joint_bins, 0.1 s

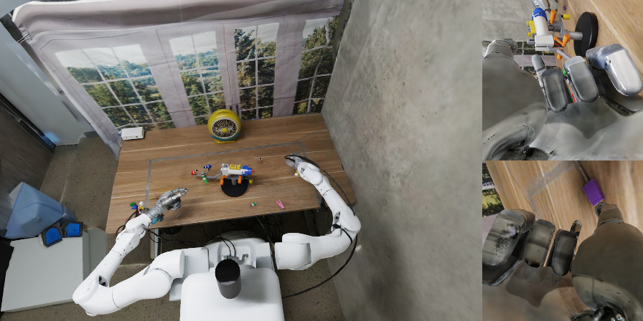R joints -31 -68 -38 -92 -63 16 21, 617 -417 71, 25 -48 -84, -92 -38 -5, 29, tips -37 -146 238, -35 -184 238, -11 -149 138, 8 -150 135, 27 -154 126. L joints 106 68 -18 -112 -75 -3 -23, 414 226 222, 8 -97 22, 66 -11 -74, 26, tips -53 149 232, -51 183 232, -27 152 133, -6 155 129, 17 164 122. Camera -182 -35 1406, 55 -3 -84, -7 -100 -1

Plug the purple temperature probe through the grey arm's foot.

130 129 127 131 125 130 127 85 128 128 128 128 128 128 128 128 128 128 128 128 128 128 128 128 128 128 128 128 128 128 76 128 128 128 128 128 128 128 128 128 128 128 128 128 128 128
